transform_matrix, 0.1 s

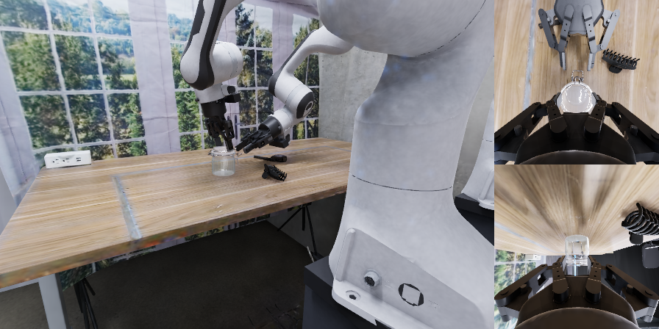R 604 96 80, -2 89 -45, -100 -1 2, 46. L 600 175 97, 2 -27 -96, -100 -6 0, 62. Camera -155 570 250, 81 -52 -25, -54 -84 0
right matrix: -0.016 -1.000 -0.017 0.604 -0.446 -0.008 0.895 0.096 -0.895 0.022 -0.446 0.080; gripper: 0.046
left matrix: 0.057 -0.998 0.020 0.600 -0.961 -0.061 -0.271 0.175 0.272 -0.003 -0.962 0.097; gripper: 0.062

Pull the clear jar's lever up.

right matrix: 0.021 -0.999 -0.035 0.601 -0.437 -0.041 0.898 0.086 -0.899 -0.004 -0.438 0.064; gripper: 0.062
left matrix: 0.061 -0.998 0.013 0.598 -0.963 -0.062 -0.261 0.175 0.261 0.004 -0.965 0.088; gripper: 0.050
